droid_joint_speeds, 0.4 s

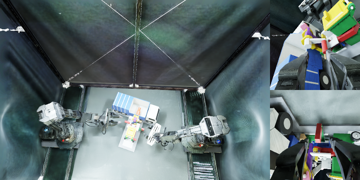R joints 8 0 42 -44 35 -113, 37 -104 73, 35 37 -86, -88 44 -17, 39. L joints 29 2 64 -142 57 -146, 95 87 138, -4 -98 -21, -65 19 -74, 34. Camera -218 11 1257, 44 -2 -90, 3 -100 3

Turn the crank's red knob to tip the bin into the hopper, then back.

[0.12, -0.16, -0.03, 0.20, 0.31, 0.35, 0.37, 0.03, -0.14, -0.06, 0.25, 0.00, 0.23, 0.45]
